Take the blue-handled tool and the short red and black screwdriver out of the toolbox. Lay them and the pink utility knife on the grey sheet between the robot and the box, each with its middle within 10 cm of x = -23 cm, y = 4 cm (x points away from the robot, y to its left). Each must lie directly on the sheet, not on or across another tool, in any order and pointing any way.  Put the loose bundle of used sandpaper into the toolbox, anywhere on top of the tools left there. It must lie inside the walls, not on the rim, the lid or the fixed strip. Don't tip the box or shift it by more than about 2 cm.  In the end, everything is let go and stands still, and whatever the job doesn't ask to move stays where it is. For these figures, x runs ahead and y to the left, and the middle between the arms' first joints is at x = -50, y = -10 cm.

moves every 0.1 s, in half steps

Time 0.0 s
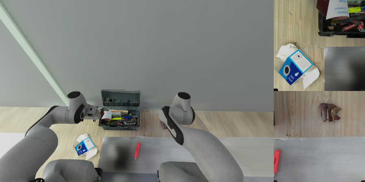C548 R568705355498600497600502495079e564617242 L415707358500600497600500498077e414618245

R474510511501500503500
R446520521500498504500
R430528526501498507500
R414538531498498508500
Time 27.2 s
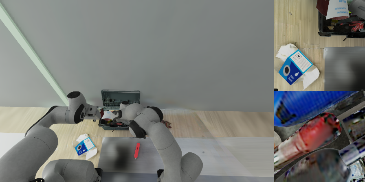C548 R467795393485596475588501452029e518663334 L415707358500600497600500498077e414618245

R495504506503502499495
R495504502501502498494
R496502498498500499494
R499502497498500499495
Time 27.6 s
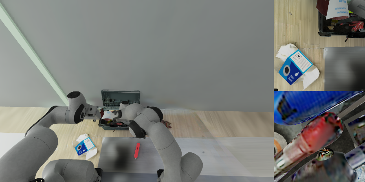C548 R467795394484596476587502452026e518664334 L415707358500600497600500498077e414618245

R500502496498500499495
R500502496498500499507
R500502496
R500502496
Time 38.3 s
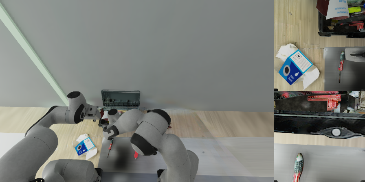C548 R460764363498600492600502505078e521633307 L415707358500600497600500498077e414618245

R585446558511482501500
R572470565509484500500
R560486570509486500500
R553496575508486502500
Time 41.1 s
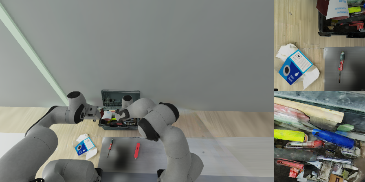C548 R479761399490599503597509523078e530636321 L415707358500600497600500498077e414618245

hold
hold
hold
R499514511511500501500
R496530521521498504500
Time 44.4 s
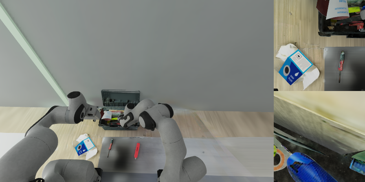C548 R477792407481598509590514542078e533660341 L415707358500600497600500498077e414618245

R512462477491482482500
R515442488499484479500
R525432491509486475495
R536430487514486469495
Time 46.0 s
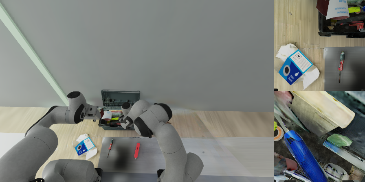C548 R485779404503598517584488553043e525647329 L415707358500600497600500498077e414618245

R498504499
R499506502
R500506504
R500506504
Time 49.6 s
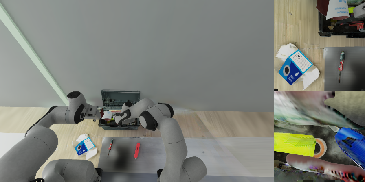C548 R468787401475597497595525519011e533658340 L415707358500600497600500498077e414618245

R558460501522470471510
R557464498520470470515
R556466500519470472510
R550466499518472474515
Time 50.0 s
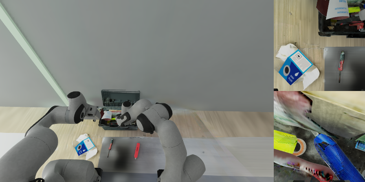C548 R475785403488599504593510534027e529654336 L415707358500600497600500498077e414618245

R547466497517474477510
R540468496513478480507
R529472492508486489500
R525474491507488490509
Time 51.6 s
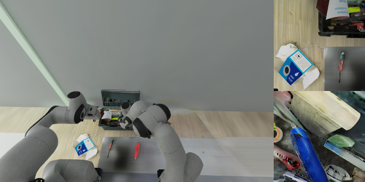C548 R484780404505599516584487552043e524648329 L415707358500600497600500498077e414618245

R503492495
hold
hold
R498506504
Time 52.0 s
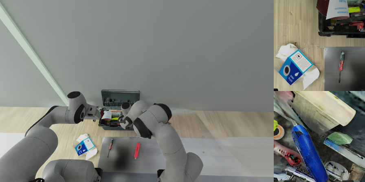C548 R485779403504599516584488553043e525647328 L415707358500600497600500498077e414618245

R498506504
R498506504
R498506504
R498506504
R498506504
R498506504
R498506504
R504522505504498493500
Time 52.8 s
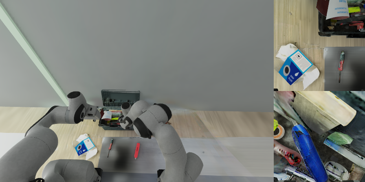C548 R485779403505599516584487553043e524647328 L415707358500600497600500498077e414618245

R511540506506498488500
R515556506508498484500
R511564506509500482500
R500558509508502489500
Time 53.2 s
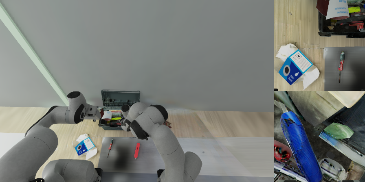C548 R488785403511598519581480555043e520651327 L415707358500600497600500498077e414618245

R490546515507502495500
R483528523508502502500
R482516529508504506500
R483508532508504506500
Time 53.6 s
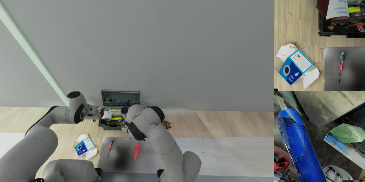C548 R487790404510597522580479556043e517655328 L415707358500600497600500498077e414618245

R484506530507504508500
R486512527505504507500
R488520523503504506500
R491520518502504505500
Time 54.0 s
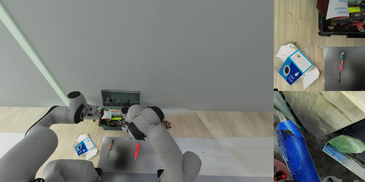C548 R486790407508597525580479556043e517657329 L415707358500600497600500498077e414618245

R492522511500504504500
R492526507
R493530505
R493534505
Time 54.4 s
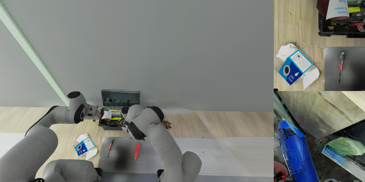C548 R486791407507597525581480555043e517657330 L415707358500600497600500498077e414618245

R493534505
R493534505
R493534505
R493534505
R493534505
R493534505
R493534505
R493534505
R493534505
R493534505
R493534505
R494534503
R494534503
R496522503498506504500
R499510502498508504500
R497504501496508503500
R498496499495508504500
R491498500495508504500
R487498500495508504500
R480498499496508503500
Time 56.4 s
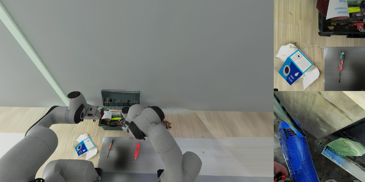C548 R485791408506597525581480555043e518657330 L415707358500600497600500498077e414618245

R476500499496508503500
R477500497496508503500
R479502496495508502500
R486504497496508500500
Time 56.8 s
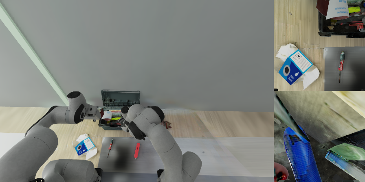C548 R484790408506597525581481555043e517658330 L415707358500600497600500498077e414618245

R488504496496508500500
R491506495496508500500
R491506495496508500500
R493506496497506501500
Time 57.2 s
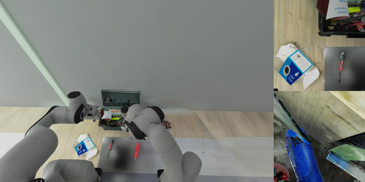C548 R483790408506597524582481554043e517658330 L415707358500600497600500498077e414618245

R496506495
R497506496
R501506498
R503506499
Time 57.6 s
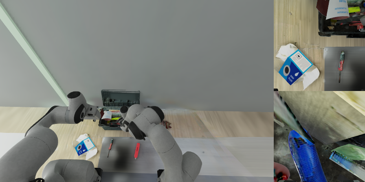C548 R482790407506597524583482553043e517658330 L415707358500600497600500498077e414618245

R503506499
R503506499
R502504501
R502504501
R502504501
R502504501
R502504501
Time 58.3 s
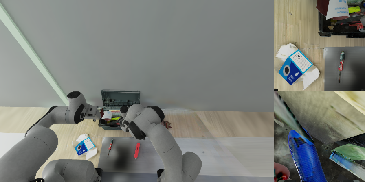C548 R482790407506597524583482552043e518658330 L415707358500600497600500498077e414618245

R500504500
R500504500
R500504500
R498504499
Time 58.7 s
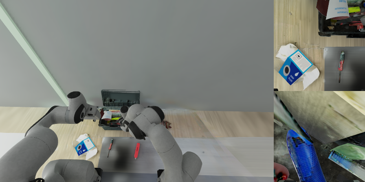C548 R483790408506597523583482552043e518658330 L415707358500600497600500498077e414618245

R498504499
R498504499
hold
R495494504
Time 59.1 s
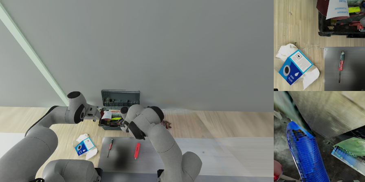C548 R483792406507597522583482553043e517659331 L415707358500600497600500498077e414618245

R495486509
R495482509
R497484505
R502488501
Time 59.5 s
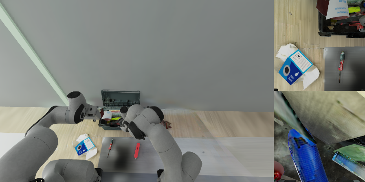C548 R482792408506597523583482553043e517659331 L415707358500600497600500498077e414618245

R504490500
R505490498
R505490496
R505492496
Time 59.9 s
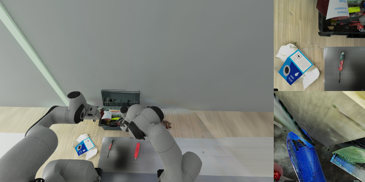C548 R482791408506597524583482552043e517659331 L415707358500600497600500498077e414618245

R504494493
R504496493
R504498493
R504498493
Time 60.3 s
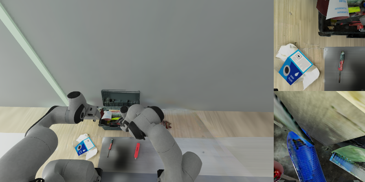C548 R482791408506597524583482552043e517658330 L415707358500600497600500498077e414618245

R503498495
hold
hold
hold
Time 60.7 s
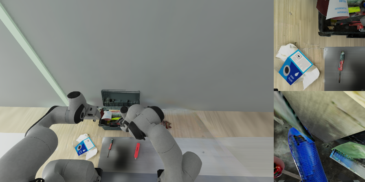C548 R483790407506597523583482553043e517658330 L415707358500600497600500498077e414618245

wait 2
R504504502
R509508500502496501500
R509514500
R509520500
R504520500
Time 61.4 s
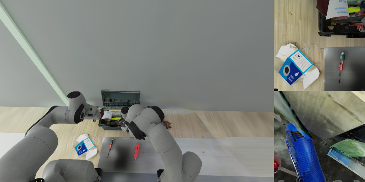C548 R484791407506597524582482554043e517658330 L415707358500600497600500498077e414618245

R501524503
R499528506
R499532506
R498530508
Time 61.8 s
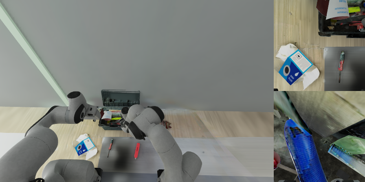C548 R484792406506597524582482554043e517658330 L415707358500600497600500498077e414618245

R498528508
R495524509
R494522511
R494522511
R494522511
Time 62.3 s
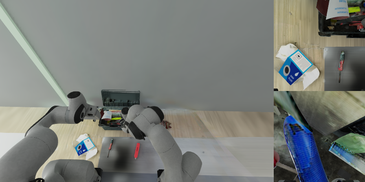C548 R484793406506597524582482554043e517659330 L415707358500600497600500498077e414618245

R494520511
R494516511
R496510512
R498504508
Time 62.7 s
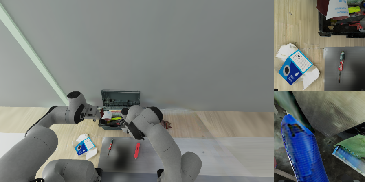C548 R484795407506597524582482554043e516661331 L415707358500600497600500498077e414618245

R499498506
R501496503
R501496498
R502496496
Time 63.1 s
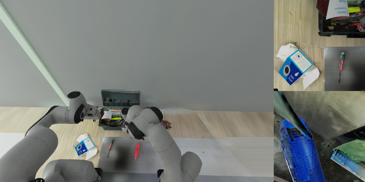C548 R484796408505597525582482554043e516662332 L415707358500600497600500498077e414618245

R500496496
R500496496
R500496496
R500496496
R500496496
R500496496
R498496495498500499495
R496496495498500499495
R497496496498500499494
R500496500498500499494
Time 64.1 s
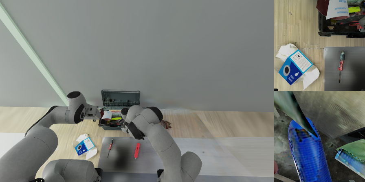C548 R483796407505597524582482554034e516662332 L415707358500600497600500498077e414618245

R502496501498502499494
R502496501498500499494
R502496501500500500495
R504496502500500500495
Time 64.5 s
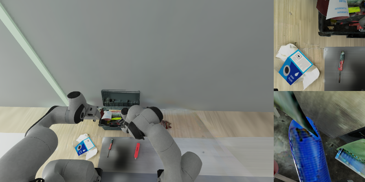C548 R483796407505597524582482554032e517662332 L415707358500600497600500498077e414618245

R504496502500500500507
R504496502
R504496502
R504496502
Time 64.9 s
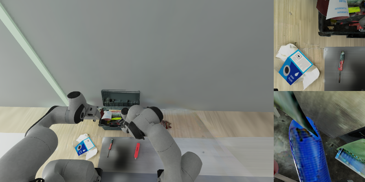C548 R483796407505597524582483554032e517662332 L415707358500600497600500498077e414618245

R504496502
R504496502
R502496501
R502496501
R502496501
R502496501
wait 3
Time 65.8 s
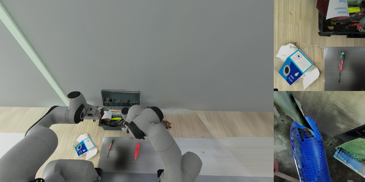C548 R483795407505597524582483554031e517661332 L415707358500600497600500498077e414618245

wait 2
R499490502501500498505
R499478502
R498464499500500500500
R497452496498500499500
